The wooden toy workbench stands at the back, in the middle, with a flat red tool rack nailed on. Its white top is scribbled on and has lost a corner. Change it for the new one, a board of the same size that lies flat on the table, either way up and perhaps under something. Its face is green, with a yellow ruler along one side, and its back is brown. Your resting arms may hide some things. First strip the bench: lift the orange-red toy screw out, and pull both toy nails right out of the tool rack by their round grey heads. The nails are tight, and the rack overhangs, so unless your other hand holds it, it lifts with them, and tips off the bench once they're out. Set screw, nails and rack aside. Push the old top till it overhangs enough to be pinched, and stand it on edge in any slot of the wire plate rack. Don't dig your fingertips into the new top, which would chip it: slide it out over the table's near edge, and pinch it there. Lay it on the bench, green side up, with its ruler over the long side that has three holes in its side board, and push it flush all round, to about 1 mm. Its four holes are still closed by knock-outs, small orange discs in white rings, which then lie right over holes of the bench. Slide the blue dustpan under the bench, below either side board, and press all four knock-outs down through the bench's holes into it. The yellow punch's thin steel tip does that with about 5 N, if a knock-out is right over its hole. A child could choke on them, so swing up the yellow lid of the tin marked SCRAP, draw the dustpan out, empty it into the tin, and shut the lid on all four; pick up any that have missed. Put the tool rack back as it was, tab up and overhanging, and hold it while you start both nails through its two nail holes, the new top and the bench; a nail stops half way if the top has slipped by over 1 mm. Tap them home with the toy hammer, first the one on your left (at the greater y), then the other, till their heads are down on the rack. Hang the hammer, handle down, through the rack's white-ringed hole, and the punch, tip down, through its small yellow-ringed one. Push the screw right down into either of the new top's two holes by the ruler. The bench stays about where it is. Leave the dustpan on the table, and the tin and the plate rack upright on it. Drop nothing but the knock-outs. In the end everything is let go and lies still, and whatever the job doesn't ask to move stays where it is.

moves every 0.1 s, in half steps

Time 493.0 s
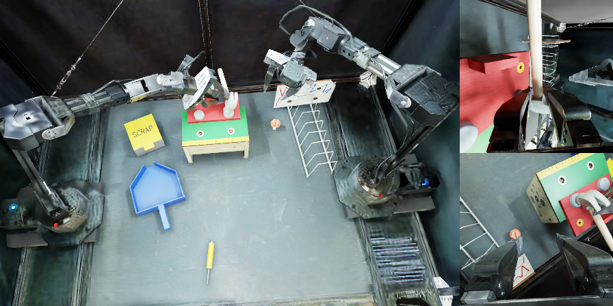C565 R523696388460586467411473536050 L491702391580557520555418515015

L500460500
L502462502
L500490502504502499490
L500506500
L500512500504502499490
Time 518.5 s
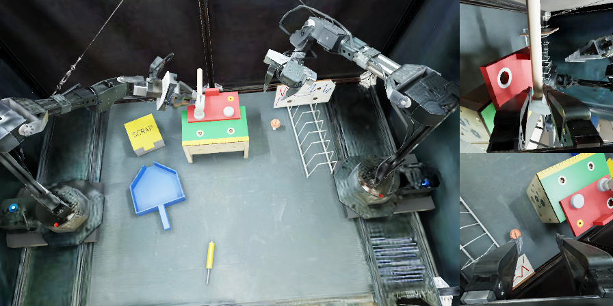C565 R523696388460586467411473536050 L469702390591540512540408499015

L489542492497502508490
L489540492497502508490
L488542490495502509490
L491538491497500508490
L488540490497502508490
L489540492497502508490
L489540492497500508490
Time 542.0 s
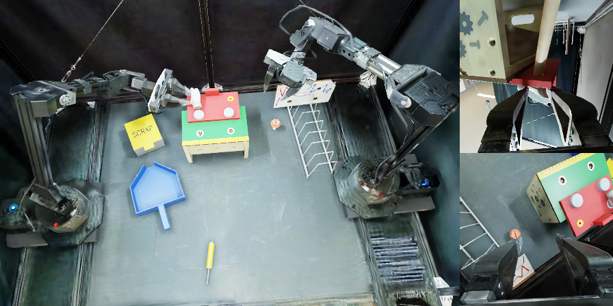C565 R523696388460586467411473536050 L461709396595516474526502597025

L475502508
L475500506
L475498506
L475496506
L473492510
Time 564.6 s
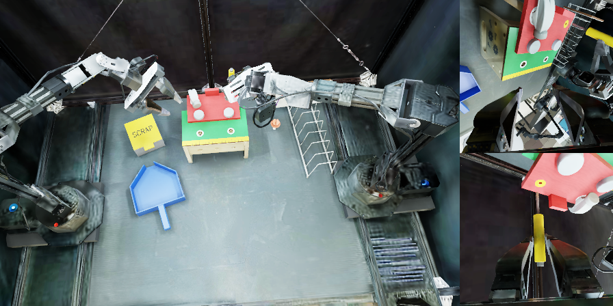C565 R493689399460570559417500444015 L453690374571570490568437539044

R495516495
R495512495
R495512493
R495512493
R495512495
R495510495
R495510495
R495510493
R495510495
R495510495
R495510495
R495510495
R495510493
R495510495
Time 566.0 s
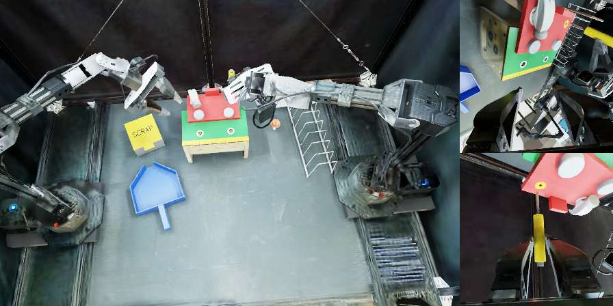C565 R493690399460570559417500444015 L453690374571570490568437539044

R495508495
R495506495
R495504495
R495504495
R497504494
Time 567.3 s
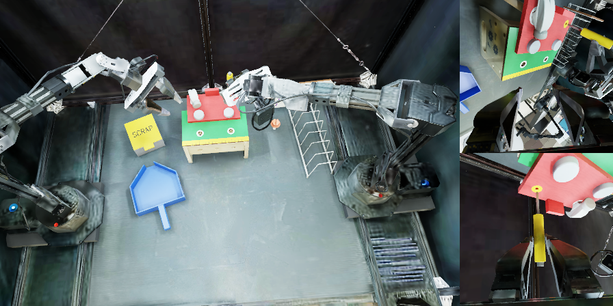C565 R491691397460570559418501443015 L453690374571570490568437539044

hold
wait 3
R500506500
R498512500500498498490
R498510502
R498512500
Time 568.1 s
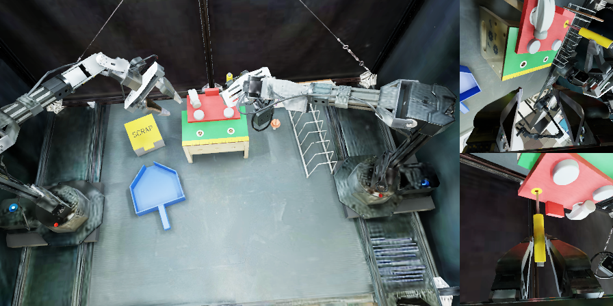C565 R491692397460571559418501443015 L453690374571570490568437539044

R498512500499500496490
R498510502
R498510502
R498510502
R498506502
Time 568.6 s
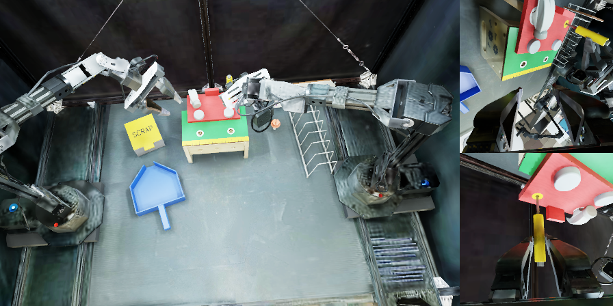C565 R491695397462572558418503443015 L453690374571570490568437539044

hold
hold
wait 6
R500504500
R500510500
R502514500
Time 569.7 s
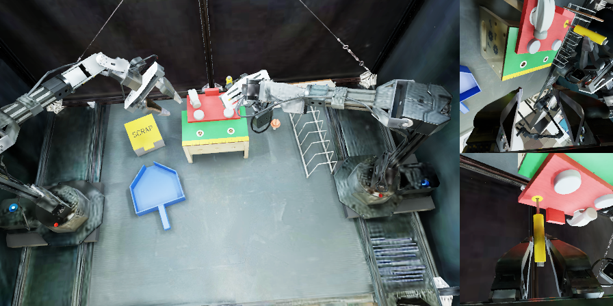C565 R491696397462572558418502443015 L453690374571570490568437539044

R500516500
R502516502
R502516502
R502514502
R502516500500500502490
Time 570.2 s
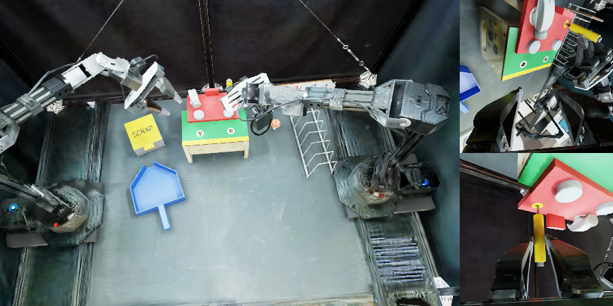C565 R491699397461571558418502443015 L453690374571570490568437539044

R502514500
R502514502
R502516502
R502516502
R502510502
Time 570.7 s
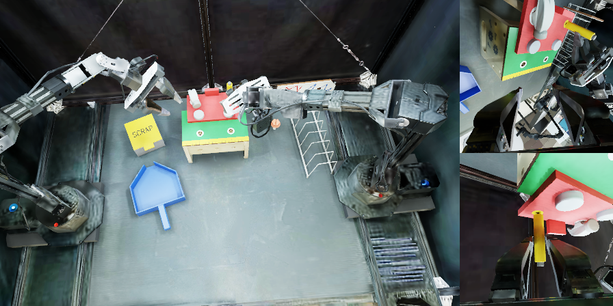C565 R491702397461571559418502443016 L453690374571570490568437539044

R502506502
hold
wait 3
R502500500500500500534
R502498500500500500534
R500498500500500500526
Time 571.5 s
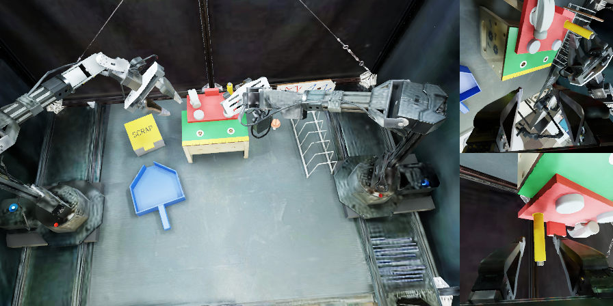C565 R491703397461571558418502443044 L453690374571570490568437539044

R500498500500500502507
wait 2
R500496502
R500496502
R500496502
R512478486
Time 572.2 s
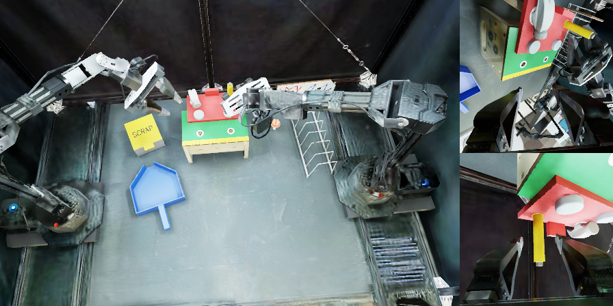C565 R492703397461571558418501443048 L453690374571570490568437539044

R522460473
R546460465490504497500
R561472463483506492500
R574498477474510488500
R579516489468512486500
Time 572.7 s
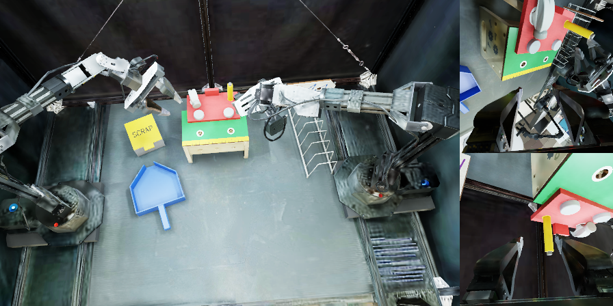C565 R501699391466578553416500446048 L453690374571570490568437539044

R565518501474512490500
R565520503474514490500
R568526498470514486500
R559522500474510488500
R559528500472512488500
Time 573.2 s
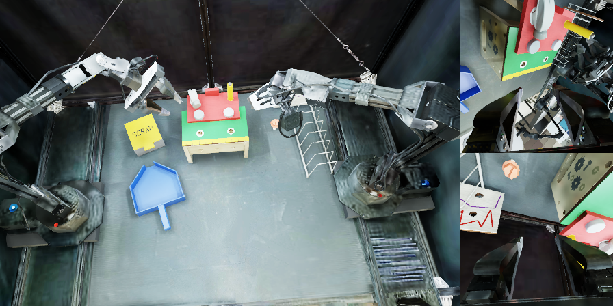C565 R517705391480591536411499455048 L453690374571570490568437539044

R562536495466514487500
R544528496474512490500
R538540497474512488500
R535554493467512484500
R536562497463514483500
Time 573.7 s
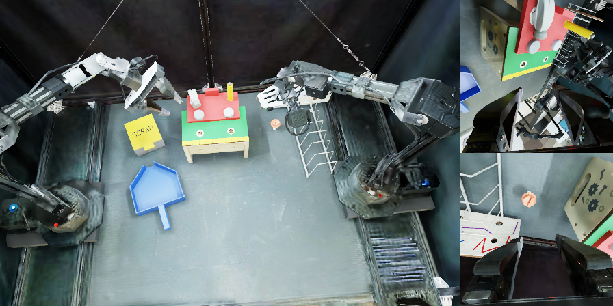C565 R527714390493598516407499464048 L453690374571570490568437539044

R530558500468514486500
R516546500474512490500
R506526499485506494500
R498520500492502497500
R496520503
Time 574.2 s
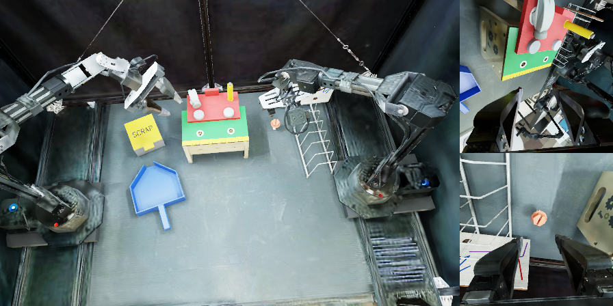C565 R531723389501600503405501470048 L453690374571570490568437539044

R496522503
R498520502
R502520498496500499500
R502518498
R502518498
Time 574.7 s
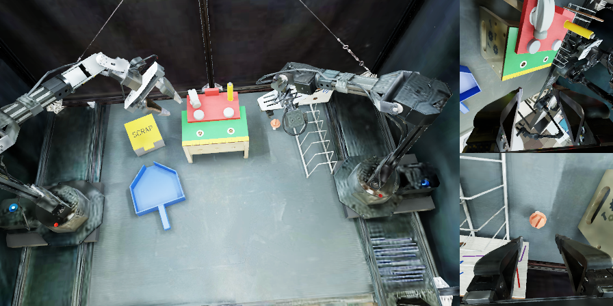C565 R530726390500600502405501470048 L453690374571570490568437539044

R504518497
R504518499
R504512497
R504508497
R504504497
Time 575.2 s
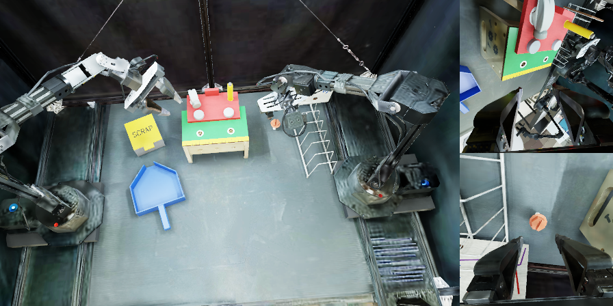C565 R530728390500600502405501470048 L453690374571570490568437539044

R504504497
R504502497
R504502497
R504502497
R504502497
R504502497
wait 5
R500514500498502500500
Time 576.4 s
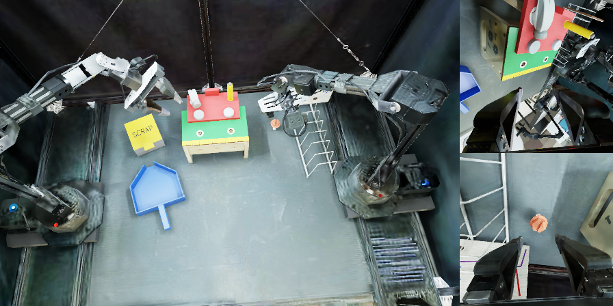C565 R531729389500600501405501470048 L453690374571570490568437539044

R500526498
R500530498498504500500
R498526498
R498520498
R500518500
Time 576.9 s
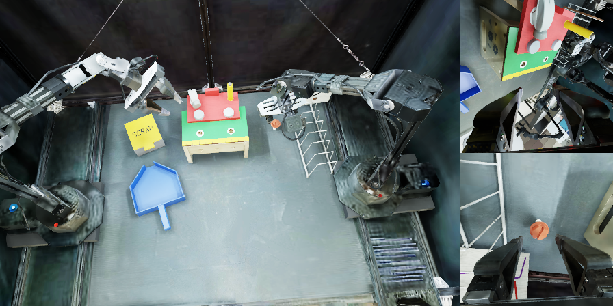C565 R531734389500600500404500471048 L453690374571570490568437539044

R500514500
R498514500
R500514500
R498514498
R500508500
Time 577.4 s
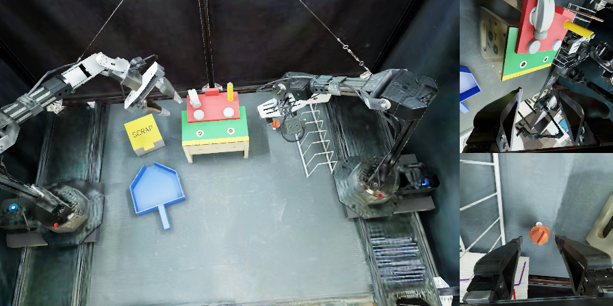C565 R531737389500600500404500471048 L453690374571570490568437539044

R500504500
hold
hold
R498502500498502500460
R500502500498502498460
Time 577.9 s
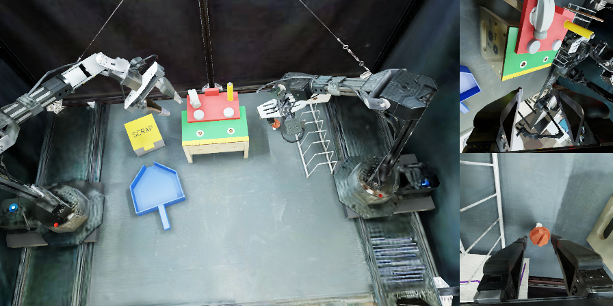C565 R531738389500600499404500472029 L453690374571570490568437539044

R498500502500502500467
R498498502500502500478
R496498503500502500478
R496498503500500500478
R496498503
R496498503
R496498503
R496498503
R496498503
R496498503
R496498503
R496498503
R496498503
R496498503
R496498503
R496498503
R496498503
R496498503
R496498503
R496498503
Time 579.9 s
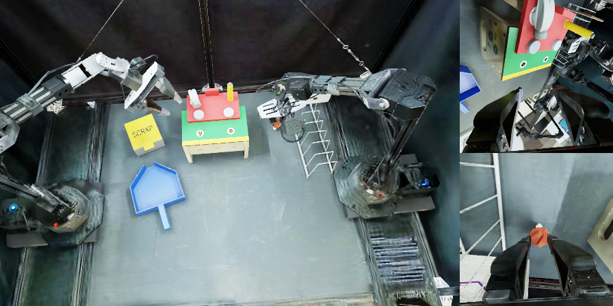C565 R531738389501600499404501472023 L453690374571570490568437539044

R498498502
hold
hold
R498498502
R498498502
hold
R498498502
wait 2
R498476500
R498454502
R495416495
R490392487502502502490
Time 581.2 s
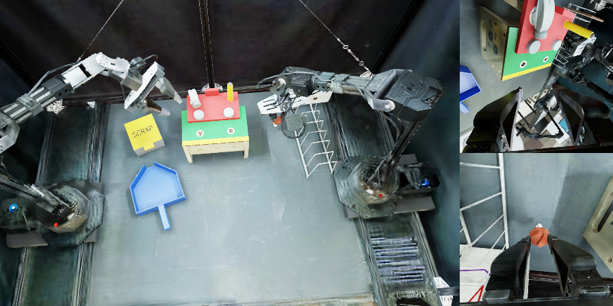C565 R531730388502600498404501473023 L453690374571570490568437539044

R487376480
R484370472
R473372464502498502490
R464374461
R448404461502500502490
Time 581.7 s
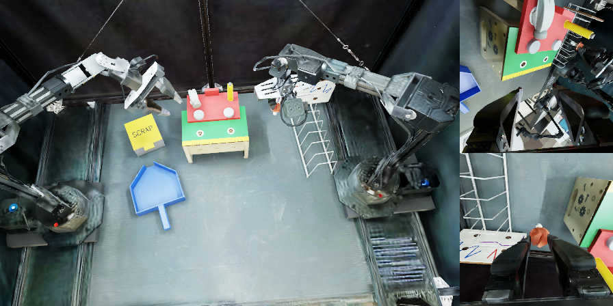C565 R526704383501600499403501475023 L453690374571570490568437539044

R437432458
R432452459500500502490
R426472460
R422484461500500500490
R417490459
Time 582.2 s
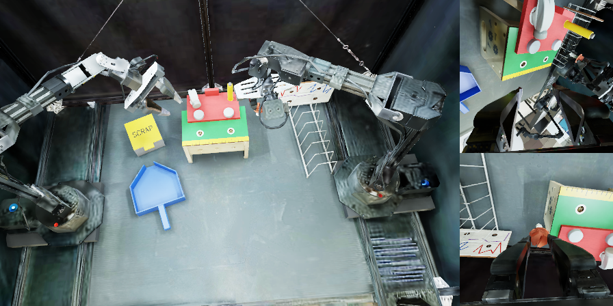C565 R511696377501600499403501478023 L453690374571570490568437539044

R445492470
R450494473500498500490
R446490475
R443492472502500500490
R451492471
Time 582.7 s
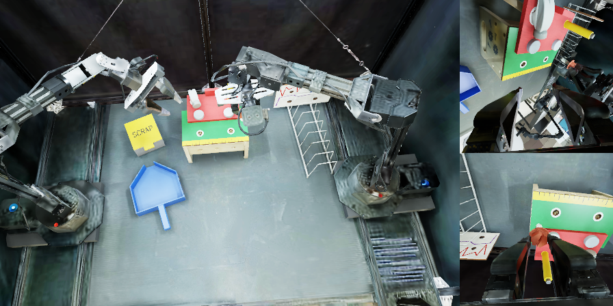C565 R500696372502600499402501479023 L453690374571570490568437539044

R460492473
R471498482
R478504485
R482504488500500502490
R484504488
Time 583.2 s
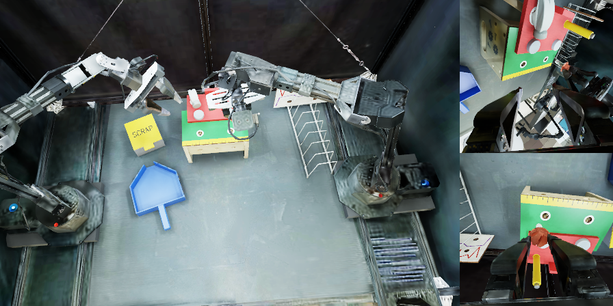C565 R495698371502600499402502480023 L453690374571570490568437539044

R484504490
R484504488
R484502486
R488500488
R490496487
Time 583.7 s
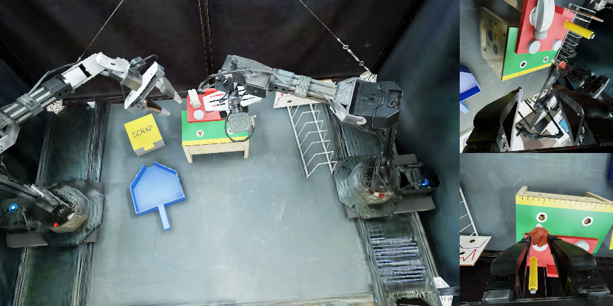C565 R493700370502600499402502480023 L453690374571570490568437539044

R492494489
R494492489
R494492489
R494492489
R494492489
R494492489
R494492489
R495492491
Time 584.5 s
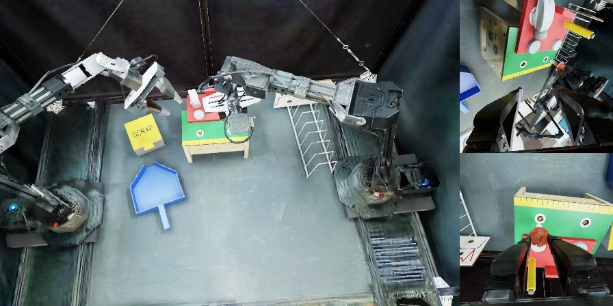C565 R493700370502600499402502479023 L453690374571570490568437539044

R497492494
R499494496
R500494498
R499494496
R499494496
R500494498
R500494498
R500494498
R500494498
R500494498
R500494498
R499494496
R500494498
R500494498
R500494498
R500494498
R500494500
R500496500
hold
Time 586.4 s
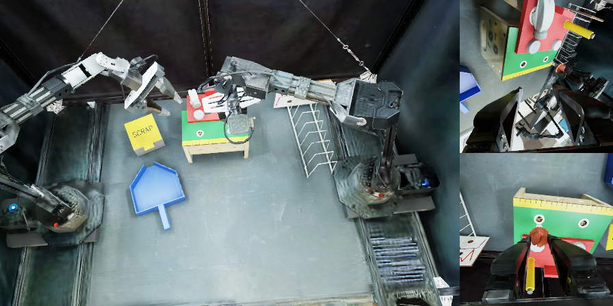C565 R492699369501600499402501479023 L453690374571570490568437539044

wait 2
R500504498
R497510496
R497514494
R501516494
R505522495
R506524497
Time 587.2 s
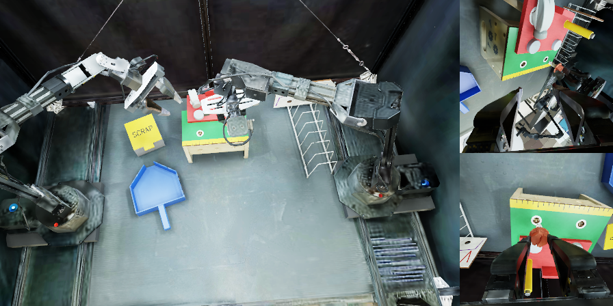C565 R491700368500600500402500479023 L453690374571570490568437539044

R506524497
R506520497
R506516499
R506512499
R506512499
R506512499
R506512499
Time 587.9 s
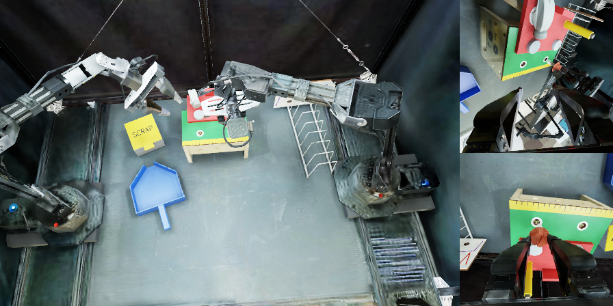C565 R491702368500600500402500479023 L453690374571570490568437539044

R504510499
R504508499
R502506500
R502506500
R502506500
R502504500
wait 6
R500508502
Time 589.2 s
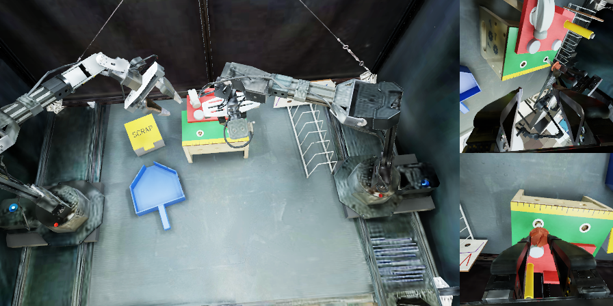C565 R492703368501600500402501479023 L453690374571570490568437539044

R500512502500500498490
R500514502
R498518502499500496490
R498520502499500494490
R498522502499500494490
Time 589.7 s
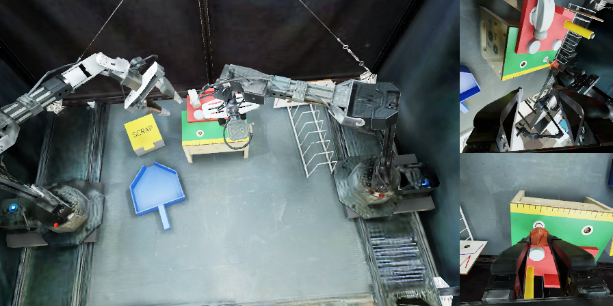C565 R492705368502600499402502479023 L453690374571570490568437539044

R498514500
R498510502
R498510502
R498510502
R498510502
R498510502
R498510502
R498510502
R499510504
R498510502
R498510502
R498510502
R498510502
R498522502
R500532502
R502542502497500496490
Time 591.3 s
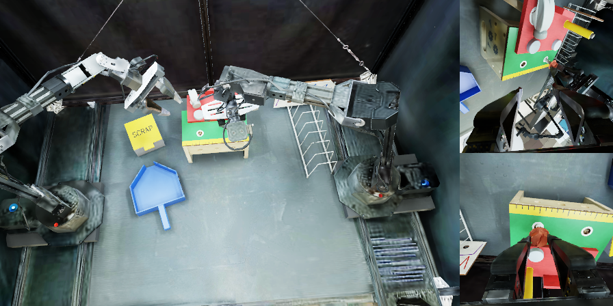C565 R492706368502600500402502479023 L453690374571570490568437539044

R504544499
R504550499497500494490
R502532500
R504526499
R504524497
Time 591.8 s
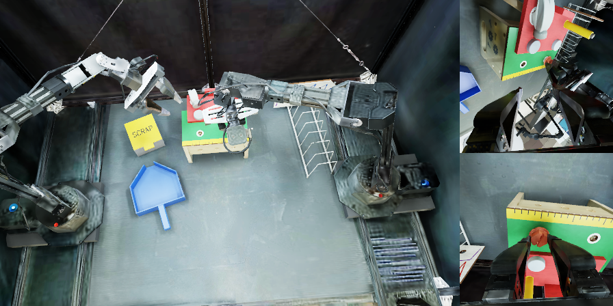C565 R492712368503600499402503479023 L453690374571570490568437539044

R504526497
R506526499
R504524497
R504518497
R504520497497500494490
R504518499
R504520499
R504518497
R504518497
R506518499
R506518499
R504518497
R504520499
R506526497497500494490
R508528497497500492490
R508532497497500492490
R508530497497500492490
R507530495497500492490
R508530497497500492490
R508530497497500492490
R508530497497500492490
R508530497497500492490
R508530497497500492490
R507530495497500492490
R508530497497500492490
R508530497497500492490
R504512497497500496490
R500496500500500500490
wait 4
R502498500500500498538
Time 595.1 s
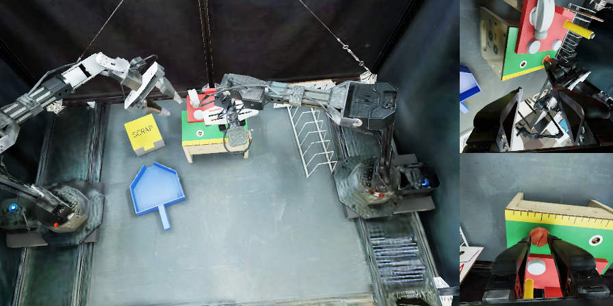C565 R492713368503600499402502479023 L453690374571570490568437539044

R502496500500500498538
R500494500500500498530
R496494503500500500510
R494476503
R494458503
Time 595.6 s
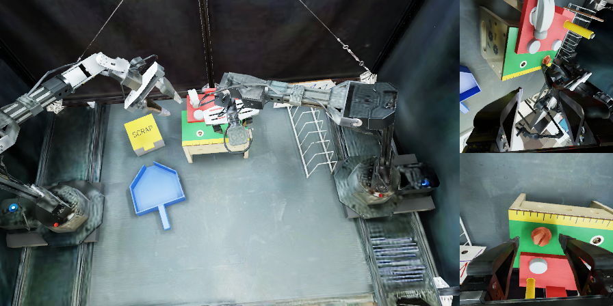C565 R493711368505600499402504479058 L453690374571570490568437539044

R498436498
R501420496
R507402491
R510390486501500506500
R506420489501498506500
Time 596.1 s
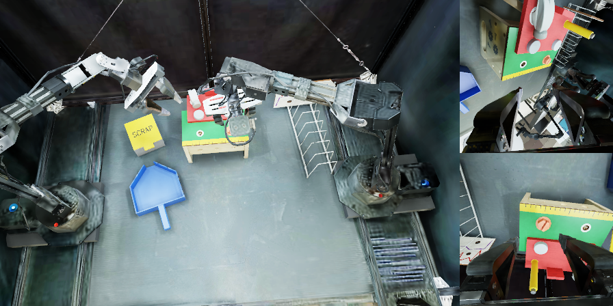C565 R494698366506600498402505479058 L453690374571570490568437539044

R501454494503498506500
R498478498
R496482499
R496482501
R496482501
R496482501
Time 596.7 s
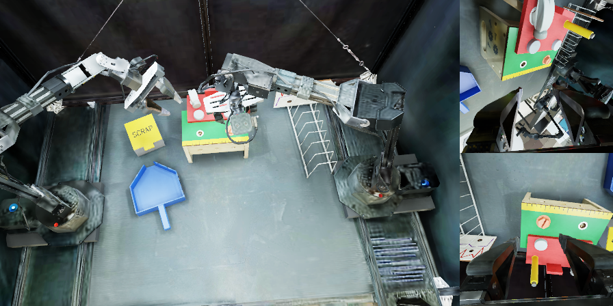C565 R495694366505600499402505479058 L453690374571570490568437539044

R498486500
R498488500
R498488500
R498490498
R498496498
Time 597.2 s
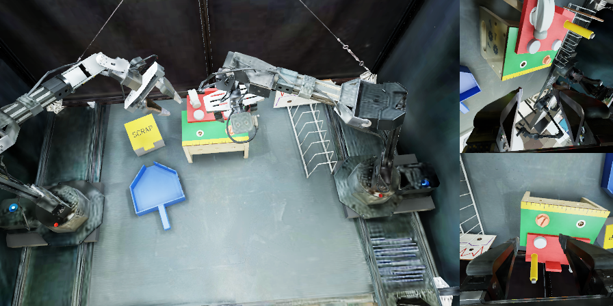C565 R495692365504600499402504478058 L453690374571570490568437539044

hold
hold
hold
hold
hold
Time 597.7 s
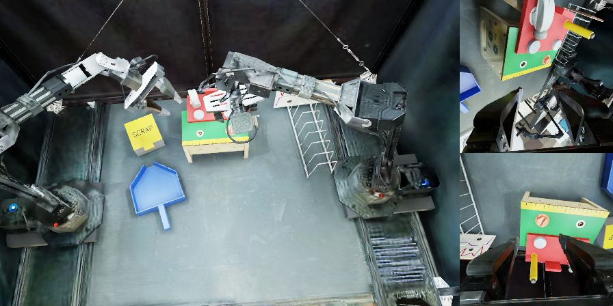C565 R495692365504600499402503478058 L453690374571570490568437539044

hold
hold
hold
hold
hold
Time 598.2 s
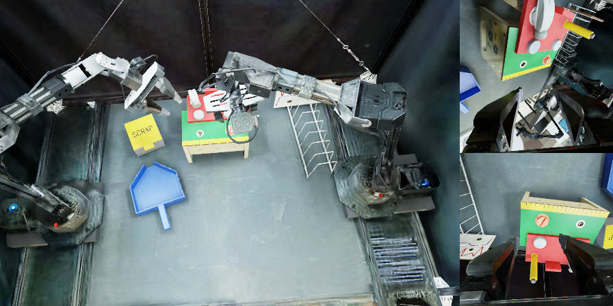C565 R495692365504600499402503478058 L453690374571570490568437539044

hold
hold
hold
hold
hold
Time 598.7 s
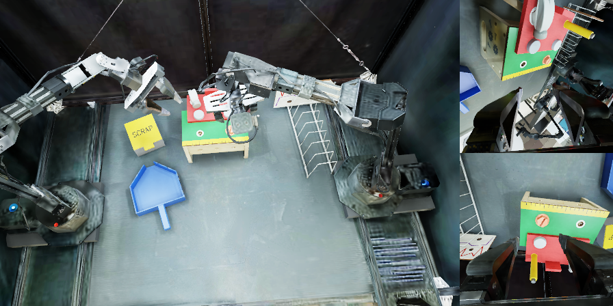C565 R495692365504600499402503478058 L453690374571570490568437539044

done
